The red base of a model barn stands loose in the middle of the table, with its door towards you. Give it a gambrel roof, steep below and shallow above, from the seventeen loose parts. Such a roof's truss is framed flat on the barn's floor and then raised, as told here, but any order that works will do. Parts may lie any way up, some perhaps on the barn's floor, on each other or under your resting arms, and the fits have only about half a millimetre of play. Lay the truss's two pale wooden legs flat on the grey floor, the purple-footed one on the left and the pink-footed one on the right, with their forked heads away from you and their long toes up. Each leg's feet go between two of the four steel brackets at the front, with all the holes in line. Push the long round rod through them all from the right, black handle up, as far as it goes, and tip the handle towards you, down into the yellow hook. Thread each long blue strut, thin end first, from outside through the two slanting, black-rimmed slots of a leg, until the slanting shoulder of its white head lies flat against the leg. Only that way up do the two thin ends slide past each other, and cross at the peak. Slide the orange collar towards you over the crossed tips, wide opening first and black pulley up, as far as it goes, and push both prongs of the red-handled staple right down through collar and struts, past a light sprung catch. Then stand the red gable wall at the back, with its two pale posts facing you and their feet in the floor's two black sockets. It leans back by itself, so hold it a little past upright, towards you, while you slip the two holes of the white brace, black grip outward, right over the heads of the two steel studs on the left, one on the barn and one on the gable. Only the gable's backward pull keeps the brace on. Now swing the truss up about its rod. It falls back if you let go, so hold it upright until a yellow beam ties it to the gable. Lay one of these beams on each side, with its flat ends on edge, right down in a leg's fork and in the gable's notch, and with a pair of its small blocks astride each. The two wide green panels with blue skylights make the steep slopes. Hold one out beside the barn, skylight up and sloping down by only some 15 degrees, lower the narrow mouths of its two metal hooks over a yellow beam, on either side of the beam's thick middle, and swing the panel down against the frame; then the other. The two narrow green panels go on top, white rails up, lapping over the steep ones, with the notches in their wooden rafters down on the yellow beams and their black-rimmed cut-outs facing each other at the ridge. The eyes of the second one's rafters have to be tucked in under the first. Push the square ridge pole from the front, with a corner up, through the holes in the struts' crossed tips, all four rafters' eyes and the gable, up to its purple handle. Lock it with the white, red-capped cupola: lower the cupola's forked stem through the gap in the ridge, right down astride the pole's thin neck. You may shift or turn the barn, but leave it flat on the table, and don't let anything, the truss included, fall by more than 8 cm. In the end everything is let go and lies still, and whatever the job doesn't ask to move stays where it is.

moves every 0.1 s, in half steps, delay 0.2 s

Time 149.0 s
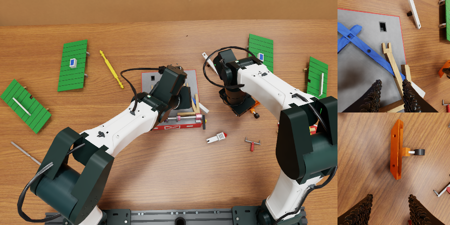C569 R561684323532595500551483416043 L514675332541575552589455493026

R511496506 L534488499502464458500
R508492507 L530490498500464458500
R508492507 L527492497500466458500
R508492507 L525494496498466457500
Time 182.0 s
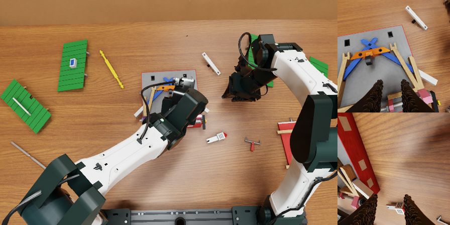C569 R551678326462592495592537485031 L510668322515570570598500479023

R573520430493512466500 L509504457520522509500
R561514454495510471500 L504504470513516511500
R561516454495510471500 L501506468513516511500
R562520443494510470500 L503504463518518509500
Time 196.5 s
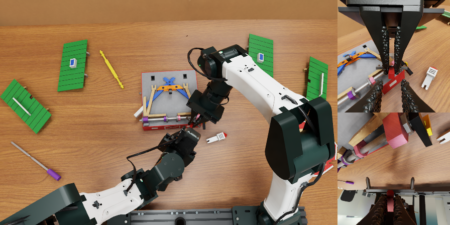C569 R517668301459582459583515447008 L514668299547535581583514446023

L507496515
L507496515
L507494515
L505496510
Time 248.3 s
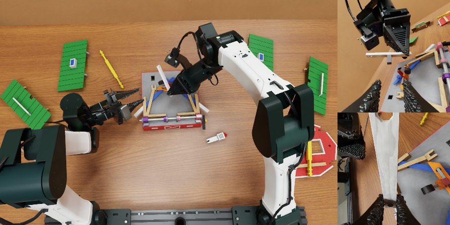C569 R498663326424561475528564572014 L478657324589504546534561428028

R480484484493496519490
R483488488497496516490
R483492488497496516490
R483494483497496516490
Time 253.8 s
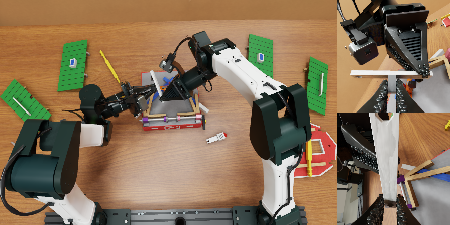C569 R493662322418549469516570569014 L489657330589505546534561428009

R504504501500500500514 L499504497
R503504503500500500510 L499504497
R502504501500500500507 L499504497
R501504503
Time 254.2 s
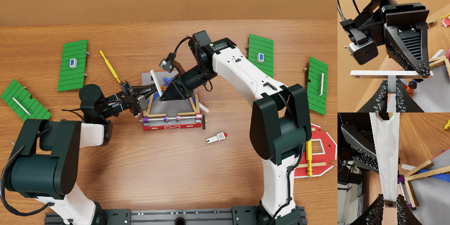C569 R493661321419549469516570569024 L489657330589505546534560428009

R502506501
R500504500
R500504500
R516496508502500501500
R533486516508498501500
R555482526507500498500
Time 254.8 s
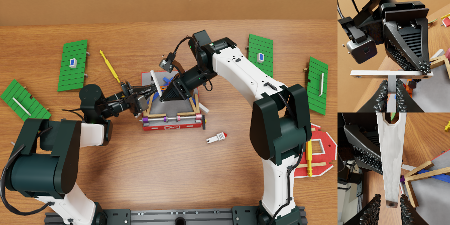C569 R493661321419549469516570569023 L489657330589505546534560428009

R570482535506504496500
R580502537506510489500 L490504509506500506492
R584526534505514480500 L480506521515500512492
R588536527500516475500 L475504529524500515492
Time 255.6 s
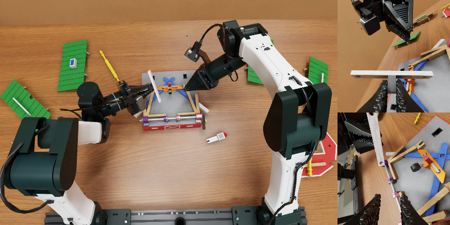C569 R514661329423559478531566568023 L486661332588510547530565430009

R573504509505518480500 L469500540528506518492
R573502504505518480512 L467498535530506517492
R576504501503520480512 L462504535526508518492
R590510502502524477506 L451510544525506519492
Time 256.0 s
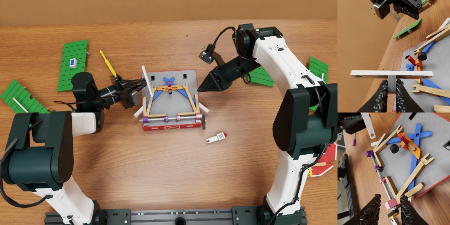C569 R526664331427567484543562566029 L479664339587515548524572435009

R571508502500520481500 L465500534526508516492
R572508496498520480500 L465500528524508515492
R577508493499520478500 L461504527521508514492
R592510492500524477500 L450510529520508516492
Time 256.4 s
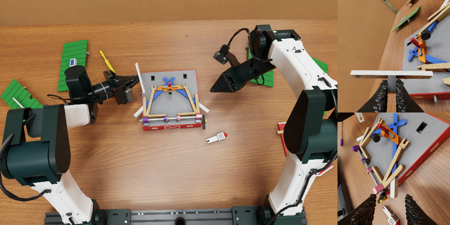C569 R537667332432573491554558562034 L473668344585520548517576438009

R574504494500520481500 L462502525521508512492
R572506487498520480500 L466500518521508512492
R576508484498522480500 L466504511514510509492
R591510481498526476500 L459512513511508510492
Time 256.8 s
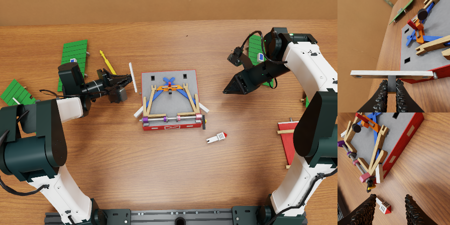C569 R549669331439579496564552556034 L466672346584525548511579439009

R573506485498522480500 L468502514516508508492
R571506480497522480500 L471498511517508506492
R574510475497524480500 L470500506511508504492
R589510470495528477500 L465504504508508503492
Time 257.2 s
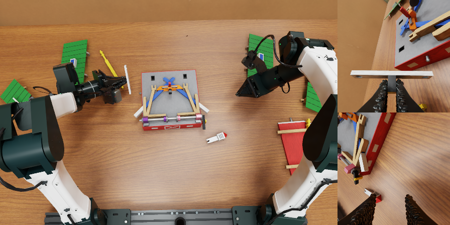C569 R560671330446584501574546549034 L460676347583530546506578438009

R573506475497522480500 L472498507510508501492
R569506471497522480500 L478492507511506500492
R573508466495522477500 L481488506505504498492
R587510458493528476500 L480490503499504496492
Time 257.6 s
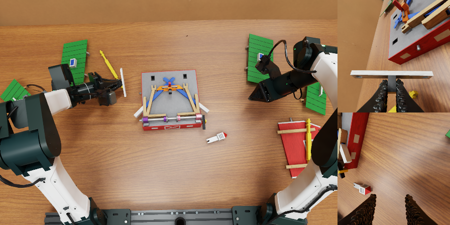C569 R573673326455589505583539539034 L456680345583533544504576435009

R568506469497522480500 L482488509502502494492
R568506464495524479500 L488484511508504496492
R570508457495524479500 L494482511508504494492
R584510447493530476500 L494482511510504495492
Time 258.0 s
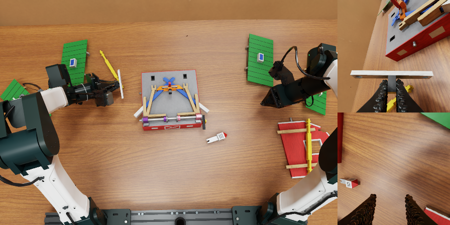C569 R582675322463593507589533531034 L454681345583535543504574433009

R563506459494524481500 L495484509508502494492
R560506455492522480500 L495484509508502494492
R562506450493524478500 L497484509506502496492
R577508438492530476500 L500490506
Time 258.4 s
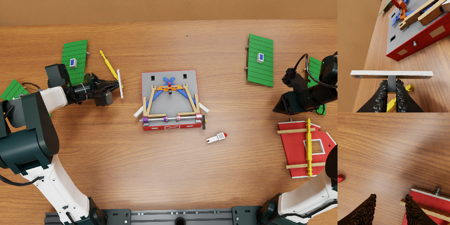C569 R592676316472596508594526521034 L453680345584533543505575434009

R559504453494524481500 L499494502
R556504450492524480500
R557508441490526480500
R568508428489530477500
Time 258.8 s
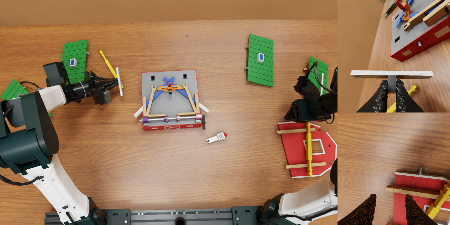C569 R601678310481598508598518510034 L453678346585531543505576436009

R551504446491524482500
R543502449491522482500
R536504451493520483500
R538504447493522485500
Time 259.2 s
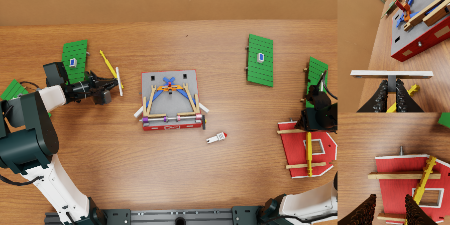C569 R609679302489599505599511499034 L453678346585531543505576436009

R536502451493520485500
R532502458494518487500
R522502467495514490500
R517502470497514490500
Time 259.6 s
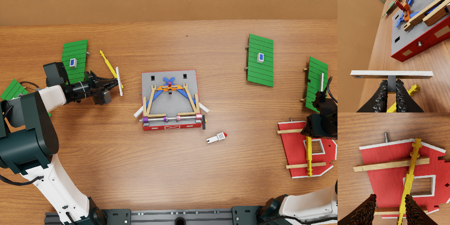C569 R614679296494600503599506492034 L453678346585531543505576436009

R514500471497512490500
R515500469497514490500
R517500470499514491500
R515502469498514493500
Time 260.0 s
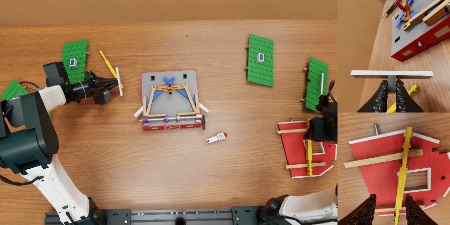C569 R616680293497600503599503488034 L453678346585531543505576436009

R514500473498512493500
R510500478498510493500
R508500484498510495500
R505500485498508495500
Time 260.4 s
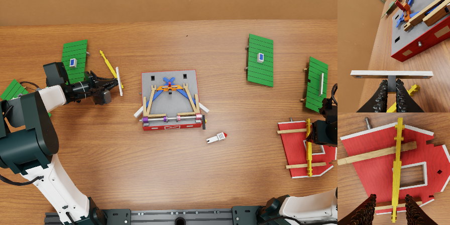C569 R617680292498600502599502486034 L453678346585531543505576436009

R505500485498508495500
R505500485498508495500
R505500485498508495500
R504498489499506496500
R505498493
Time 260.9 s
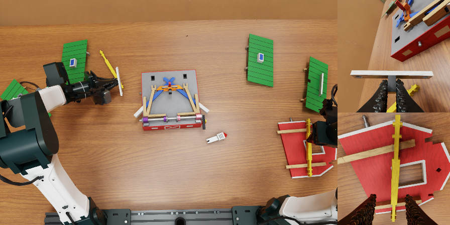C569 R617680291499600502599501484034 L453678346585531543505576436009

R501500496
hold
hold
hold
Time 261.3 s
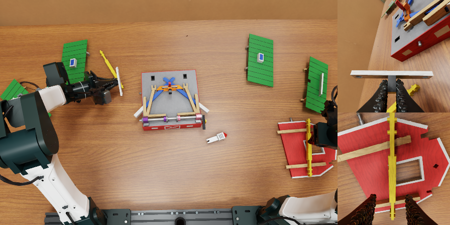C569 R618680290501600501598500482034 L453678346585531543505576436009

hold
R500512500
R498526499501500503500
R497534497
R496536494
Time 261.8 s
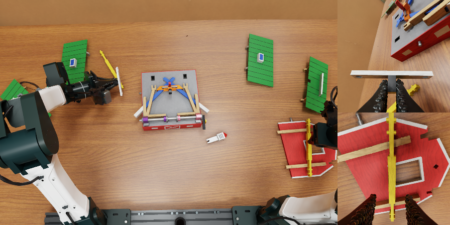C569 R618681290502600503598499482034 L453678346585531543505576436009

R495530496498498506500
R493532495495498507500
R495534496495498507500
R493536495494498506500
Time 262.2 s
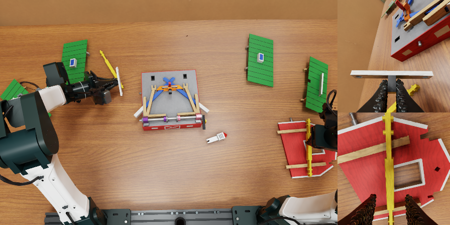C569 R619684290503600504598498481034 L453678346585531543505576436009

R491536495494498506500
R492536497495498507500
R490536499495498507500
R490532499495496507500
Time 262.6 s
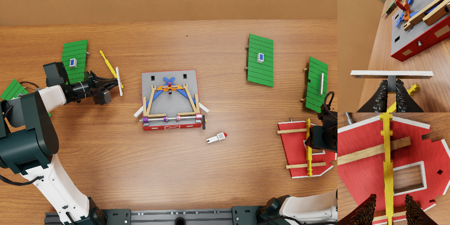C569 R619687290503600505598498481034 L453678346585531543505576436009

R489526496495496507500
R490520499495496507500
R491518497494498506500
R490518499494498506500
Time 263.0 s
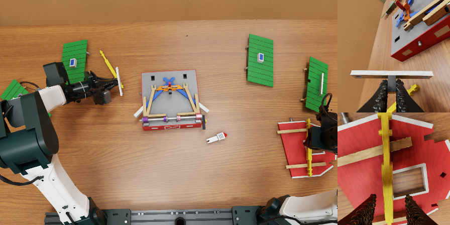C569 R619688290503600505598498481034 L453678346585531543505576436009

R490518499495498507500
R492514499496498505500
R496506501
R497502503
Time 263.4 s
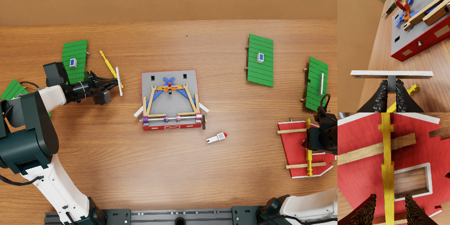C569 R618690289502600503598499481034 L453678346585531543505576436009

hold
hold
hold
hold
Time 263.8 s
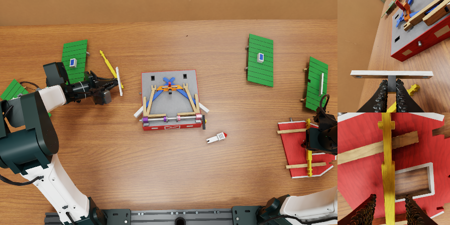C569 R618691289501600502598499482034 L453678346585531543505576436009

R501498504
R501498504
R501498504
R501498504
R501498504
hold
R499498502502498501466
R499500502502498501466
R500500500500500500489
R501500498500500500490
R501500498500500500490
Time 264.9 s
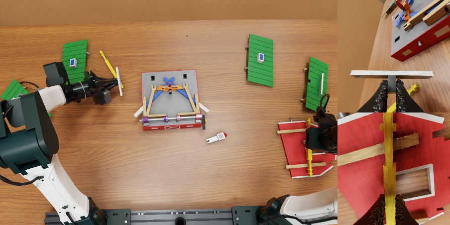C569 R618691289501600502598500482011 L453678346585531543505576436009

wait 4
R500478500
R500458500500502500490
R481448517
R461444533507500492490
R463456532509500493490
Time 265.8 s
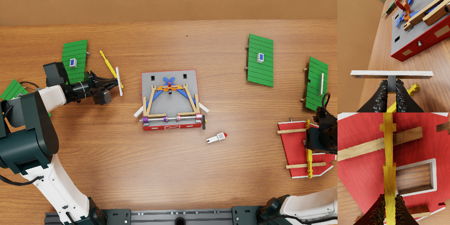C569 R616688289498600499598502482011 L453678346585531543505576436009

R456472529507500492490
R444486527506500496490
R429490526504496495490
R422498511501496496490
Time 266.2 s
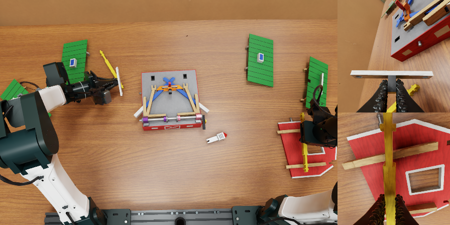C569 R608684295500600502599500488011 L453678346585531543505576436009

R420506504501496498490
R423508501503496497490
R425512497503494497490
R428514494503494497490
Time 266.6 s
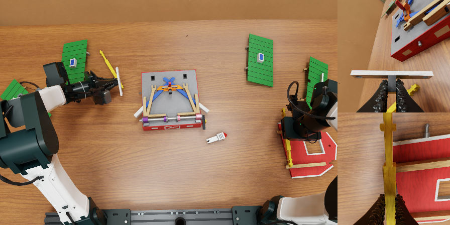C569 R594685297499600501600501496011 L453678346585531543505576436009

R437514493501494496490
R458508492
R474512491503500497490
R482518491503500497490
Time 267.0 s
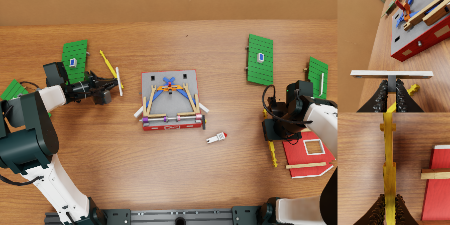C569 R582688297499600500600501504011 L453678346585531543505576436009

R482520490
R485518488501498498490
R491514488
R497516490
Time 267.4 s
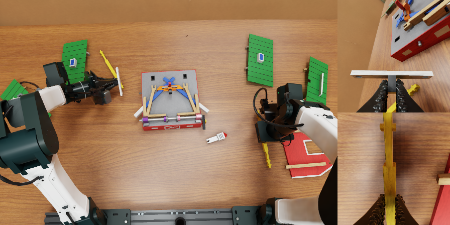C569 R579690297499600502600500506011 L453678346585531543505576436009

R498520493
R499524491
R498528487
R498526487497502497490
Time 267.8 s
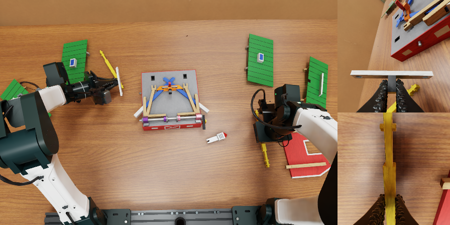C569 R579692297500600503600500507011 L453678346585531543505576436009

R498520487
R498514487
R500510487497504497522
R502510488497504497522
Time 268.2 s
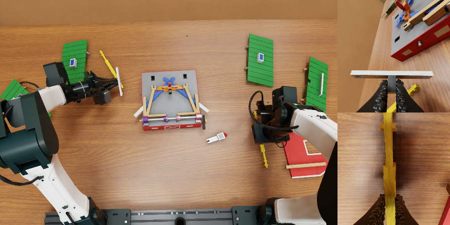C569 R579694297500600503600500508011 L453678346585531543505576436009

R502510488497504497516
R502510488
R501508490
R502506494
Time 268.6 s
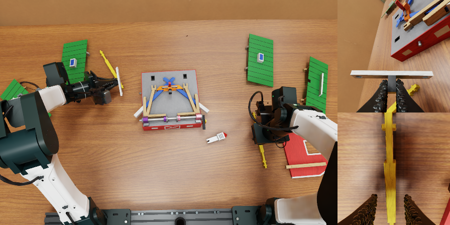C569 R578695297500600503600500507032 L453678346585531543505576436009

R503502497
hold
hold
hold
